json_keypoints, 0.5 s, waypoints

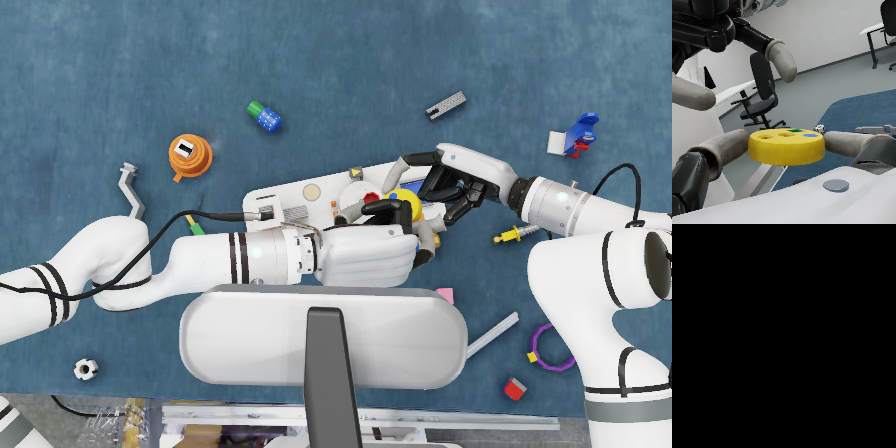R 353 -42 261, -46 88 7, 81 45 -36, 53, tips -3 86 134, -15 131 153, -14 79 81, -30 80 71, -46 83 61. L 331 -20 307, 48 -29 -83, -28 -94 17, 65, tips 3 78 137, 18 137 150, 18 80 82, 34 81 71, 54 79 71. Camera 199 41 1120, 15 0 -99, 1 -100 0
{"right": {"points": [408.4, -148.0, 251.9, 323.3, -58.5, 273.9, 382.8, -25.3, 247.3], "thumb": [-3.1, 86.2, 134.1], "index": [-14.9, 131.5, 153.2], "middle": [-13.9, 79.2, 80.8], "ring": [-30.3, 79.7, 70.6], "little": [-45.9, 83.1, 61.1]}, "left": {"points": [274.2, 14.4, 406.5, 319.5, -60.4, 314.0, 343.3, 19.5, 299.8], "thumb": [2.9, 78.2, 136.6], "index": [18.5, 136.9, 150.2], "middle": [18.0, 79.6, 81.5], "ring": [33.5, 80.8, 70.6], "little": [54.3, 79.0, 70.8]}}

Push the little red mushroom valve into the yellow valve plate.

{"right": {"points": [408.3, -148.8, 252.3, 342.5, -48.5, 265.5, 363.6, -36.7, 256.0], "thumb": [-3.1, 85.9, 134.3]}, "left": {"points": [324.7, 18.0, 419.9, 334.5, -61.6, 319.7, 352.5, 24.0, 294.8], "thumb": [2.9, 78.3, 136.5], "index": [18.5, 136.6, 150.2]}}
